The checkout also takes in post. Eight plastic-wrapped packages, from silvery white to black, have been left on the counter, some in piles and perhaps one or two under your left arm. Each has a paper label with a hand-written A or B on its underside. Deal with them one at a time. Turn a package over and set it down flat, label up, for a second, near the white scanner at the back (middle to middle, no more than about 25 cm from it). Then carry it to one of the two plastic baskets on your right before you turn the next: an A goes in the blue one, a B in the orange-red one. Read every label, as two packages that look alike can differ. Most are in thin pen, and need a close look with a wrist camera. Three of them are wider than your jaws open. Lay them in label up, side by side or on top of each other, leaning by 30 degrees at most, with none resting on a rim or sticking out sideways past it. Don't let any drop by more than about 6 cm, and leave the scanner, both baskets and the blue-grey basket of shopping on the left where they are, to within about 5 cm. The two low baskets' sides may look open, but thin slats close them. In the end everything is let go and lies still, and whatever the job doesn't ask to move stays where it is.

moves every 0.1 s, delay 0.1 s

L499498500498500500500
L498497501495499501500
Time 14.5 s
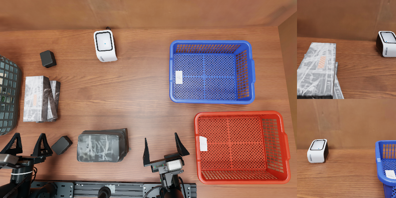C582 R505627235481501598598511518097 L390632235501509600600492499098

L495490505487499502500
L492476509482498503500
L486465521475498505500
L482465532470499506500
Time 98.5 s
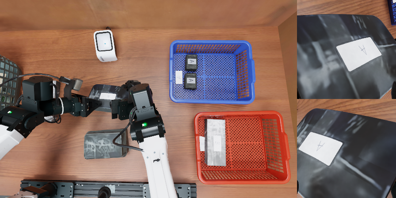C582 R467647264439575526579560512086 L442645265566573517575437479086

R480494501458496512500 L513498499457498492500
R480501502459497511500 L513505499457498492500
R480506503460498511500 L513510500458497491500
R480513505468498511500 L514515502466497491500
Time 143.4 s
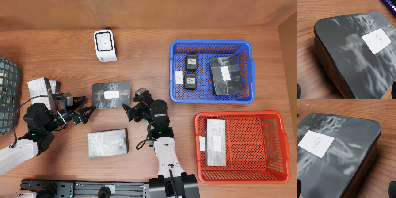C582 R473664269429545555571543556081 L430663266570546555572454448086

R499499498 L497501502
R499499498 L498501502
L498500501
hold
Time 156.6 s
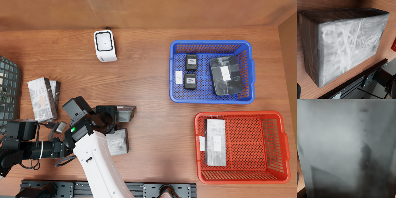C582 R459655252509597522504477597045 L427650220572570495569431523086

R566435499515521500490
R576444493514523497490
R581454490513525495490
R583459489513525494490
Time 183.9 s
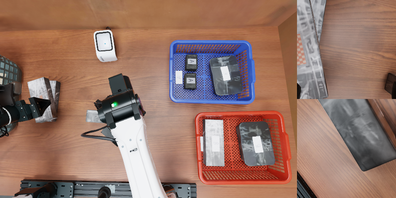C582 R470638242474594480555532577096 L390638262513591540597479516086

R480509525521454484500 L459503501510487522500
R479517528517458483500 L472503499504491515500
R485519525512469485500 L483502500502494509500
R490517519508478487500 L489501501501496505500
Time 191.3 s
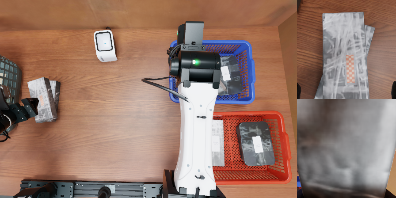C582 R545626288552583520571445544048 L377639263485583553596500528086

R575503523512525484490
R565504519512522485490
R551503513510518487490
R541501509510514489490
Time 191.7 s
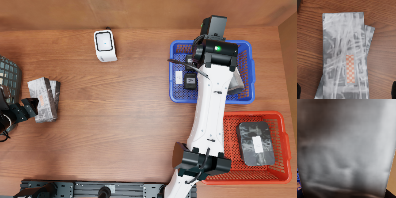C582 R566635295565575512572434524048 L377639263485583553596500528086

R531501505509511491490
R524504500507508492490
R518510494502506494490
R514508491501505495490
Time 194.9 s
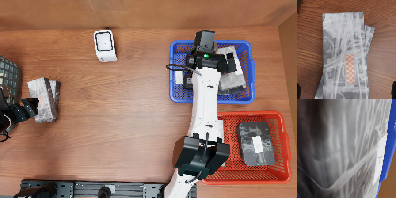C582 R570650296572568510567427511096 L377639263485583553596500528086

R502498500
R502498500
R501498500
R501498500
R502498500
R501498500
R501498501
hold
R501498501
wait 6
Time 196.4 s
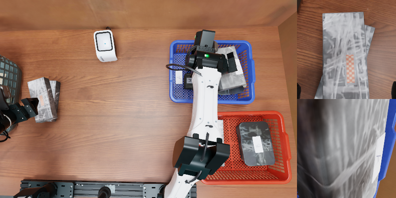C582 R570649296573568510567426511097 L377639263485583553596500528086

hold
R499496500 L500507499500499500511
R498490500 L500513499500499500511
R497479500 L501529496499498500506
R497471500 L501540494499497500500
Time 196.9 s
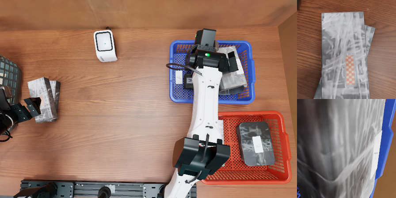C582 R570647295573568509567427511097 L377641264485583554596500528096

R497472502 L500547492497497500500
R497480502 L499547491497497500500
R497494502 L499538494498497500500
R496505502 L500531495498497500500
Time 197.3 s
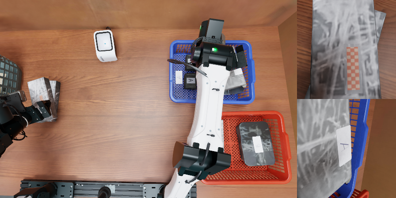C582 R570635295574567510566426509097 L377656262484583553596500529097

R496511501 L500521497
R496514501497500501500 L499515497
R496514501497499501500 L499508498
R496514502 L499504498
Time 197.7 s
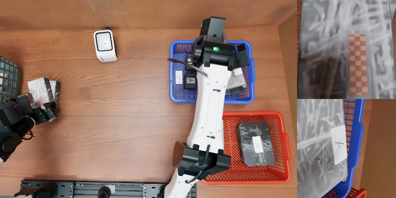C582 R570633295574566511566425509097 L377663261484584552596500530097

R496515502497499501500
R496515501497499501500
R497514501497500501500
R498515500497500501500
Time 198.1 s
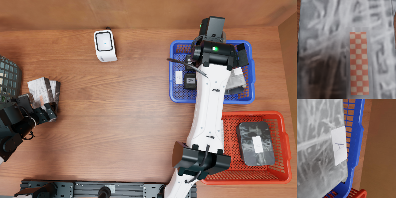C582 R570633296574566511566425508097 L377663261484584552595500530097

R499514499497500501500
R499511499497500501500
R500507500
R500504500
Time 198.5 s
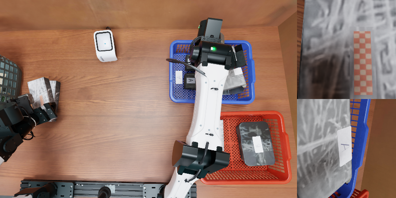C582 R569636296574567510566426510097 L377664261483584552595500531097

hold
R500498500
R500498500
R500498500
R500498500
R500498500
R500498500
R500498500
R500498500
R500497500
R500498500
R500497500
R500497500
R500497500
R500497500
R500497500 L501500501500501500460
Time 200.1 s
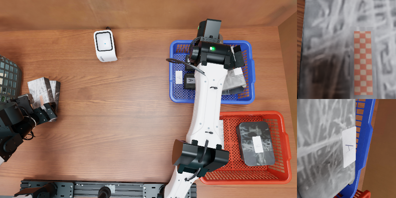C582 R569637295573568509567426511097 L377664261482584552595500532097

R500497500 L501500500500501500460
R500497501 L500500500500500500460
R500497501 L500500500500500500460
R500497501 L500500500500500500460
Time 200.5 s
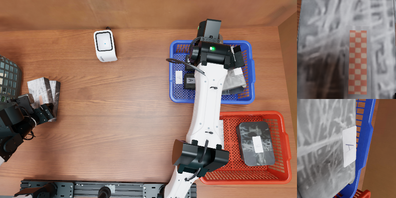C582 R569637295573568509567426511097 L377664261483584552595500531072

L500500500500500500460
R497499500503500502500 L500494500
R494498499505501503500 L500487500
R483497495513502509500 L502476501502500498490
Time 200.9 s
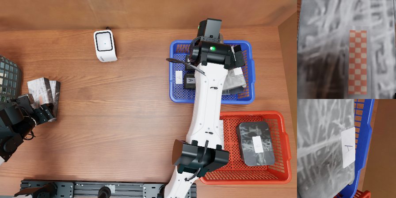C582 R569637296573568510567427510097 L377664261483584552595500531072

R473493490521503514500 L505464504504500497490
R458487486530505522500 L517462509511499490490
R448485484536506528500 L528461516519498483490
R442491483538506535500 L546463519526498471490
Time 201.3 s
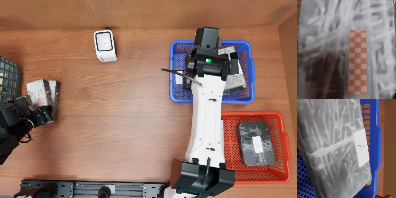C582 R561636294564572525576436490097 L379659259486584552595497532072

R438498481536505540500 L558470514527498461490
R436505480533504544500 L569479508522502453490
R433507480530502547500 L575481506519505448490
R430509479527499550500 L579479505514511445490
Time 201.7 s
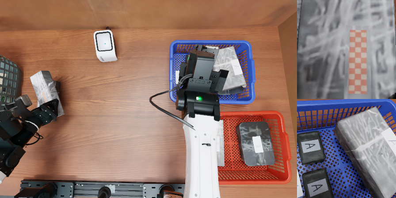C582 R544632291541572556591476465097 L396651265512565575586455525072

R429508478524497552500 L580480503510516444490
R426509477520493554500 L582485501502522445490
R425510476516490555500 L583489498496528447490
R422513474511485556500 L581488496492532452490
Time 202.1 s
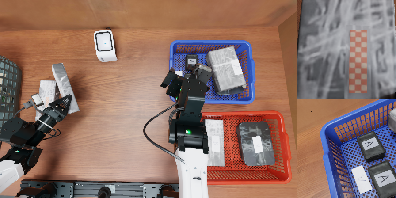C582 R525631287507559581589532469097 L420644269552533579550414503072

R421514471507482556500 L578486496490535457490
R420516468501477556500 L563481499491531466490
R419517465497473554500 L549479500493526475490
R419520464491467551500 L529483498495518484490
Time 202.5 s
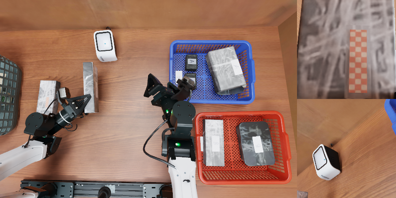C582 R502630283466532589563578496097 L442643269581510558512401501072

R418533461483462547500 L517485499498511491490
R425537460478461540500 L508487500500507495490
R432536460477461533500 L506487502502505497490
R451530467479470523500 L505487503503504498490
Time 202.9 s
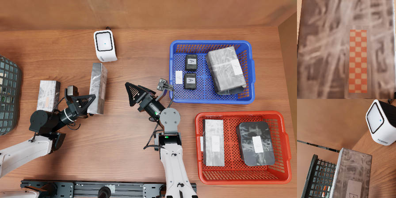C582 R478632277428505569520597513097 L447642268587505549502400507072

R467525474481477515500 L504488504504503498490
R483512484488487508500 L503491503503502499490
R491506491494492504500 L502495501
R495505494497495501500 L501498501
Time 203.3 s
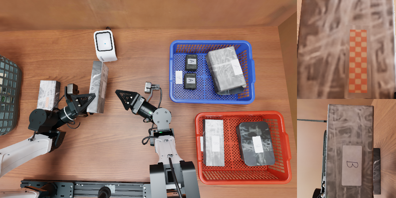C582 R467638272415501552501600500097 L448640268588503547501400504072

R496505495498497500500
R497506496
R497506496
R498506497
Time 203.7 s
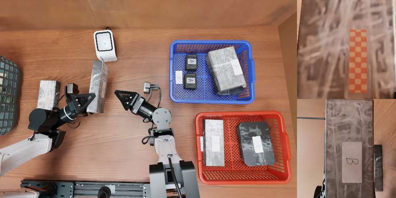C582 R467638271414500550500600499097 L448639268588502547500400504072

R499506498
R500504498
R500502499
hold
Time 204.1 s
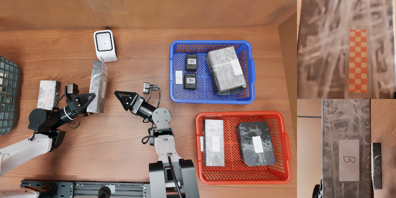C582 R466639271413501549500600498097 L448639268588502547501400504072

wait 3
R495501502
R490501505
R478501512502500500500
R471499521503502500500
R468497526503503500500
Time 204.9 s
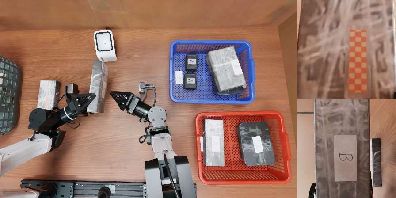C582 R461640271411502546500600497097 L448639268588502547501400504072

R470495528503505500500
R475495526502506500500
R479495524502506500500
R486495520502506500500
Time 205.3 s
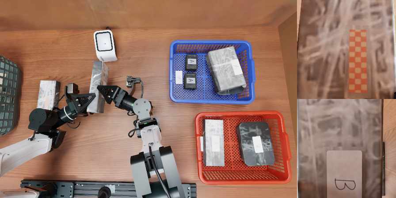C582 R449641276410502544501600498097 L448639268588502547501400504072

R490495518502505501500
R496496514502505501500
R499497511501504501500
R501496509501504501460
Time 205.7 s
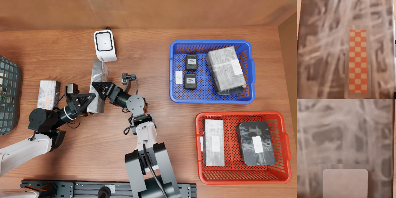C582 R446641279411502546501600499097 L448639268588502547501400504072

R501495509501503501460
R501496508501503501460
R501496508501503501460
R501496508501503500460 L500498500
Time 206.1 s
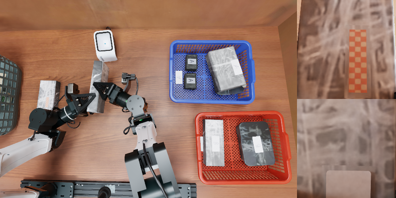C582 R446640280411501546501600499076 L448640269588503547501400505072

R502496507500503500490 L500498499
R502497506500503500490 L500498499
R502497505500503501490 L500499498
R502497505501503501490 L501499497
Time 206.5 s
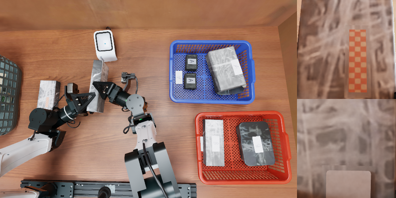C582 R445640280411501546501600499076 L448640269588503548501400504072

R502497505500503500490 L501499497
R502498505500503500490 L501499497
R502497504501503500490 L501499497
R502497504 L501499497
R502498504 L501499497
R503498504 L501499497
R503498503 L501499497
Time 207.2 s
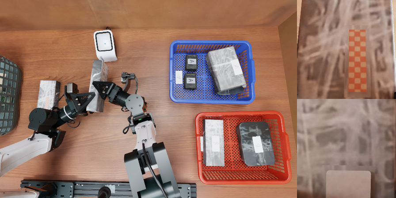C582 R445640281412501547501600499076 L448640269587503548501400504072

R503498503 L502499497
R502498503 L502499497500502500526
R502498503 L502499497500502500526
R502498502 L502499497500502500521
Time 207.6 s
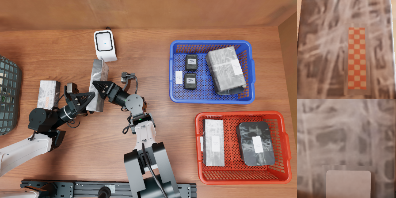C582 R446640282413501550501600499076 L448639269588503547501400504086

R498499493500495500490
R496500490500493500490 L498501502
R496500489500493500490 L498502502
R496499490500494500490 L492502499
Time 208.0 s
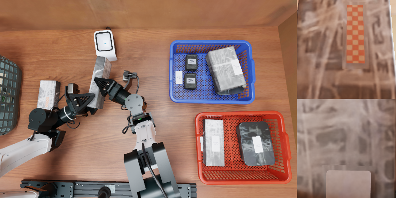C582 R447640284415501553501600499076 L449639268589502545501400503097

R497499491500495500490 L486502496
R499501493500496498490 L473503488
R500502495500497496490 L463506482499497501500
R505504498502497489490 L457508483501494505500
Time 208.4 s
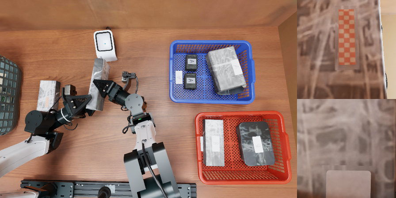C582 R446641282413503549502600497076 L445638266589502546501400503097

R509503500505497482490 L457507486503491510500
R515502503511496473490 L451504493508485519500
R516495506517493468490 L448507496511481527500
R517491509522489462490 L441511500513479537500
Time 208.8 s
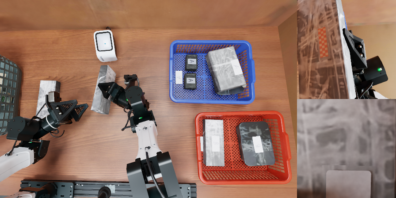C582 R449653279415531542525595481076 L430639262583511555511401503097

R519493513525487458490 L435513503513478545500
R522499516526486454490 L432513504512481551500
R524505518525486451490 L430512506509485555500
R525509518522486449490 L429508510505491557500
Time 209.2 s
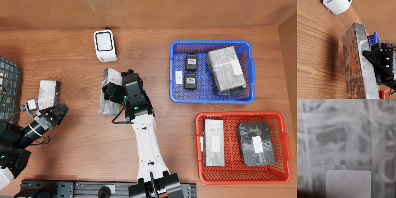C582 R455657278430564532564576489076 L413644260561538569550413504097

R522513517519485449490 L427504512502496558500
R521519516515487452490 L428504510497502558500
R524527514511489454490 L428506507492506556500
R524528510508492460490 L434506506489509550500
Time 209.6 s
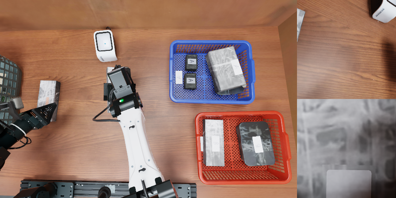C582 R460659280462586533592538507076 L394645261532565568587451506097

R521523509507494466490 L439511505485510545500
R516521509506496475490 L454512502487508533500
R512522508505497481490 L464510502490506524500
R509523505503498487490 L476509500493503514500
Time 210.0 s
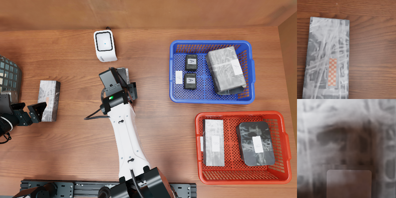C582 R465666281486593534599510514076 L380646263510580559599489498097

R506523504502498491490 L483508500495500508500
R504520501501498493490 L488508499496499504500
R504520497500499494490 L490508499496498502500
R505518495499499494522 L490508499496497502500
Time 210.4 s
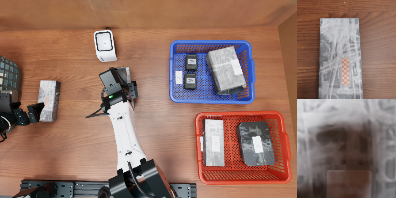C582 R465669284490592537599505515076 L377646263505581558600498494097

R505517493498499494522 L491508499496497501500
R505517492498499494518 L493507499497497501500
R505517492498499494500 L495504499
R505517492498499494500 L498501500
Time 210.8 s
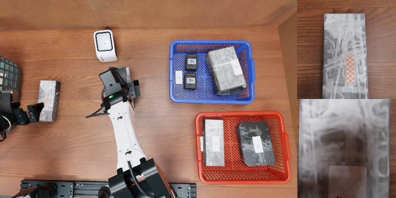C582 R465669285490592538599505515096 L375647263503583555600499496097

R505518491497499494500
R504516492497499495500
R504511494498499496500
R502505498
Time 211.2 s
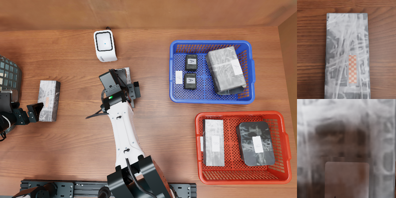C582 R466673283493593536599501515096 L374648263502583555600500497097

R500500501
R498498502
R497497503
R495494504
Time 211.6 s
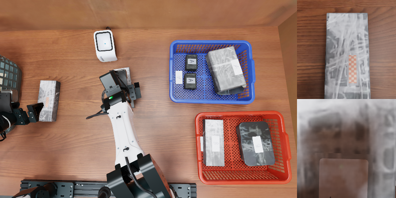C582 R467674282495593535599500516096 L374648263502583555600500497097

R494492507
R494491508
R494491509
R494491508
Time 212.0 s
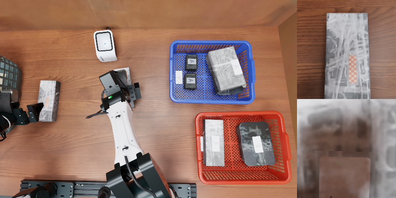C582 R467674282496594534599499516096 L374648263502583555600500497097

R494491508
R494491507
R495491508
R496492506
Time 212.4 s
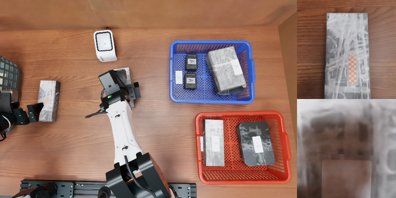C582 R466674283495594535599499516096 L374648263502583555600500497097

R497495504
R499498501
hold
hold
